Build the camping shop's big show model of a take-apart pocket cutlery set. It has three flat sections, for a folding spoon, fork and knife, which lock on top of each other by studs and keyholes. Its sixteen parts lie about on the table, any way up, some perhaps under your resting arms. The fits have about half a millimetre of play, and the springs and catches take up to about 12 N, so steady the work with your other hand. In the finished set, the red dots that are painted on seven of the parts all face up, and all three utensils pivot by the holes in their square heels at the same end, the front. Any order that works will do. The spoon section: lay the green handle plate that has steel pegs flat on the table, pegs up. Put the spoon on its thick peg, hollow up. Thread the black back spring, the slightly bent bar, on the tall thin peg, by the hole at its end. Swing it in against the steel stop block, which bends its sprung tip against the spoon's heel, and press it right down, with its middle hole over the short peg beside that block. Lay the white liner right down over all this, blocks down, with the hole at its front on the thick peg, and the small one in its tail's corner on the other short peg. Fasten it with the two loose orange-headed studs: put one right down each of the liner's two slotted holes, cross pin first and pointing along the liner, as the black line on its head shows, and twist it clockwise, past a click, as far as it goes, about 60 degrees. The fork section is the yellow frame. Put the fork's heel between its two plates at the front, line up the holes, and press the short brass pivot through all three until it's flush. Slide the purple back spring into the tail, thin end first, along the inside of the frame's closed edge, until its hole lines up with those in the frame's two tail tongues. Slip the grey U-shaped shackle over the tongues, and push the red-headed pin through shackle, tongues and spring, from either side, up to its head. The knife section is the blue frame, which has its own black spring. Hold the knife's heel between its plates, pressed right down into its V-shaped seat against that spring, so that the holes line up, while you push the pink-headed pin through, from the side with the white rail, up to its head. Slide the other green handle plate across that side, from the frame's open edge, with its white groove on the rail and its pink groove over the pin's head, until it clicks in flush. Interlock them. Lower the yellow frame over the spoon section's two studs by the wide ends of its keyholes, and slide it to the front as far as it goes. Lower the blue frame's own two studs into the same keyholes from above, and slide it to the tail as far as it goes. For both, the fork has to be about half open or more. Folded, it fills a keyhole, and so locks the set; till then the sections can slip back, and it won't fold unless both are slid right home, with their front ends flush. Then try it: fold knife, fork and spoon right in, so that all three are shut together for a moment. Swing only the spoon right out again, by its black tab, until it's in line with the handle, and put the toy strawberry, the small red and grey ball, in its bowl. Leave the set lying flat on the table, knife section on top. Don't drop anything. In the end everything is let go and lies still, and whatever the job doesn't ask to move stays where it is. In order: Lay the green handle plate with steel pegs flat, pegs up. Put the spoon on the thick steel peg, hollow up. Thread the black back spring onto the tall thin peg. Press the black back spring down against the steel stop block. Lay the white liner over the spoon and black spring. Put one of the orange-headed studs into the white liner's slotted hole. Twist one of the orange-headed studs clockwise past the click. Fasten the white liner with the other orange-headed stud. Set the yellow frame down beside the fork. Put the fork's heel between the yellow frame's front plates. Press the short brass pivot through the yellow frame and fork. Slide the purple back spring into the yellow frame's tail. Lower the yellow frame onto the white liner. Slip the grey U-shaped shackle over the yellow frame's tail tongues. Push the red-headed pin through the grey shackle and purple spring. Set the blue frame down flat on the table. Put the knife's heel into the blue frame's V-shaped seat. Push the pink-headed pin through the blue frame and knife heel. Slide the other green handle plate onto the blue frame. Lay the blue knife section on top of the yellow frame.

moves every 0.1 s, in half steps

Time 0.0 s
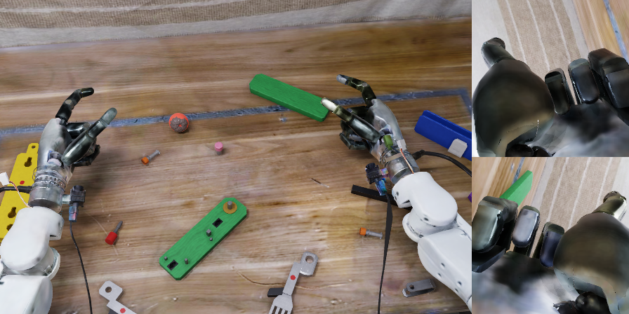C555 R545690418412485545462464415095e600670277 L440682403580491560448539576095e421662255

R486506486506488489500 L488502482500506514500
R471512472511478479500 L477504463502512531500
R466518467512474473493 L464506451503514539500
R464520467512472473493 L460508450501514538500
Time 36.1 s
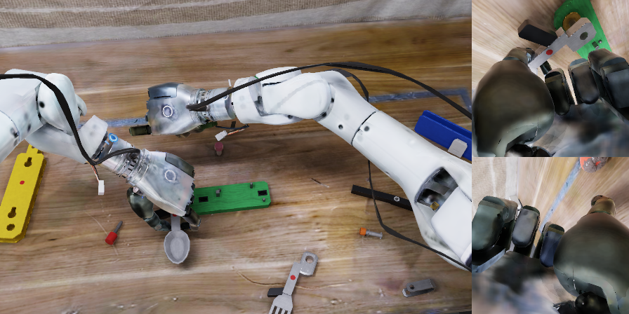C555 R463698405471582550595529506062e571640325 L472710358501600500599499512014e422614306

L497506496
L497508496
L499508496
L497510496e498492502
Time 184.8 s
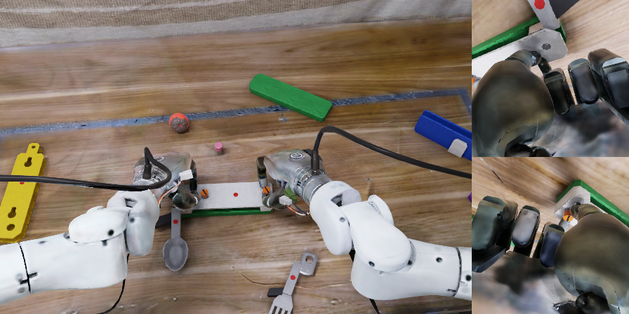C555 R512711377470595512500512401007e611648300 L480712378525596508470499596000e403627285

L498504498
L498504498
L498504498
L498504498
L498504498
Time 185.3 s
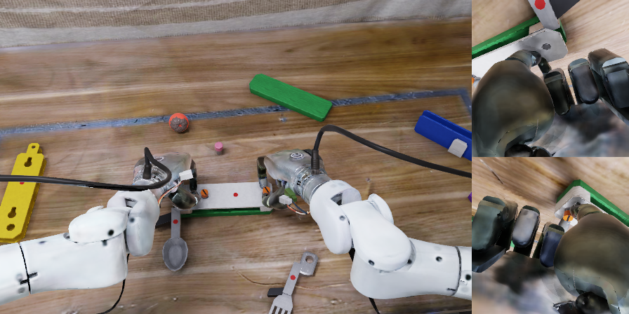C555 R512711377470595511499511401007e611648300 L480712378525596508470499596000e403627285

L498504498
L498504498
L498504498
L498504498
L498504498
L498504498
R500500500500500500516 L498504498
R500500500500500500516 L498504498
R500500500500500500511 L498504498
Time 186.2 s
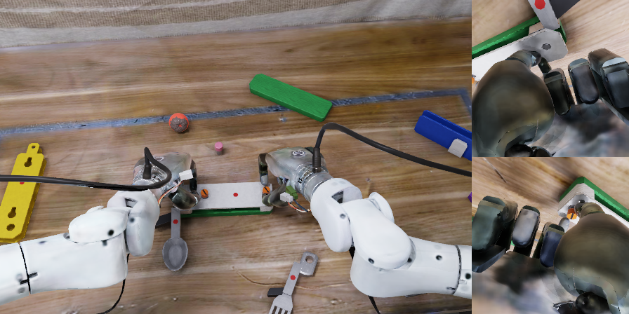C555 R513710378470595512498512401017e611648300 L480712378525596508470499596000e403627285

R495504493 L498504498
R495504491 L498504498
R495504491 L498504498
R495504491 L498504498
R495478491 L498504498
R495456491 L498504498
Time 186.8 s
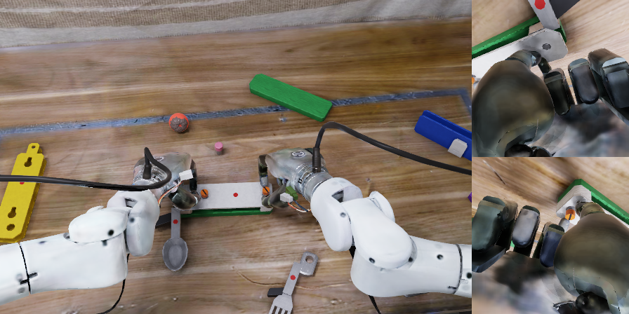C555 R513709376470595510498510400018e611647300 L480712378525596508470499596000e403627285

R496440499 L498504498
R497454506 L498504498
R497476508 L498500502
R499490506 L497494506
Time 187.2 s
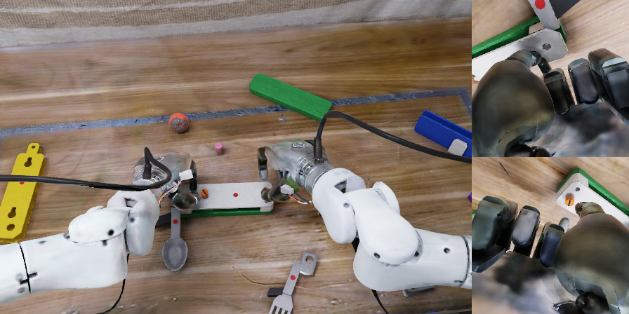C555 R512703376470595510499510400018e612645302 L480712378525596508470500596000e403627285

R499492506 L497484504
R499492506 L497476506
R499492506e499510492 L499470508
R499492504e499512490 L502464512
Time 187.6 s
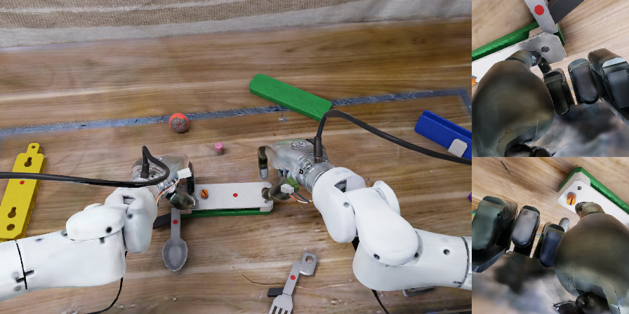C555 R512703376470595510499510401018e612645301 L479712376524597505470502595000e402625285

R500494502 L504462515
R499492504 L504462517
R497490506 L504462517
R497492506 L506462517
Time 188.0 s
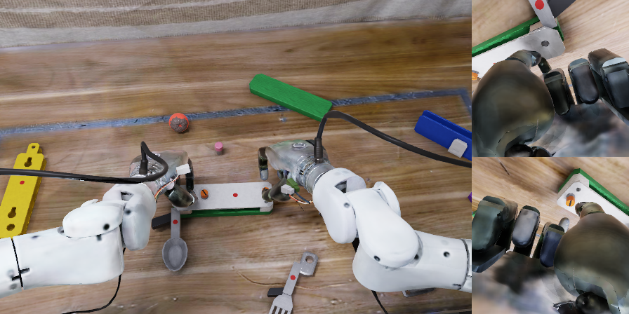C555 R513703376470595510499510400018e611646301 L479709376524597505470502595000e402624285

R497492506 L506468517506500499500
R499492506 L506474517
R499492506 L504478515
R499492506 L506478515
R499492504 L504478515
R499492504 L504478517
R499494504 L506478517
R499494504 L506478515
R499494504 L506478515
R499494504 L506480515
R499494504 L506480517
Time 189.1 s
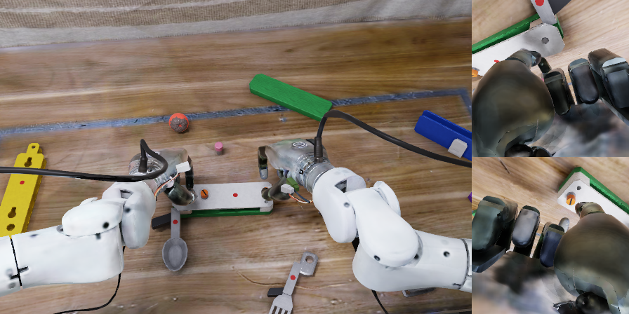C555 R512703376470595510499510401018e612646300 L479708376524597506470502595000e401624285

R500494502 L506480517
R500496502 L506478515
L506478515
L506478515
L506480515
R529490508503494496500 L492454517504494499514
R557482514505488491500 L480430517504490499508
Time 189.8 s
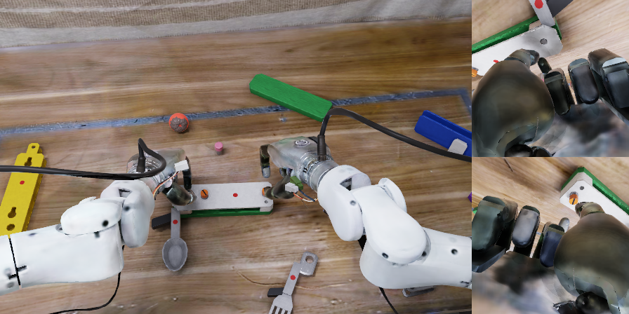C555 R516701377472595510502512401018e614643299 L477706375524597505467504594005e401623284

R574476522508488489500 L473410525508488499505
R539482509505490495500 L483428524508492499500
R543484510505490495500 L483432520508492499507
R553484509505486493500 L478426515506488499507
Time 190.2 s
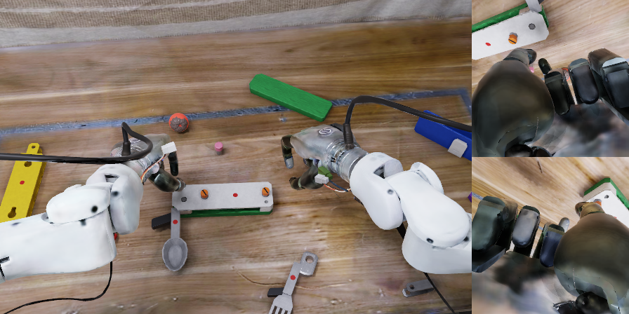C555 R527698380476596512511515402018e623633295 L472696376523597507460503592010e398619283

R574480520508488489500 L471412520508486499500
R545486512505492495500 L485428524508492499500
R545488510503492494500 L481432522508492499508
R555486511503486492500 L472430516506488499508
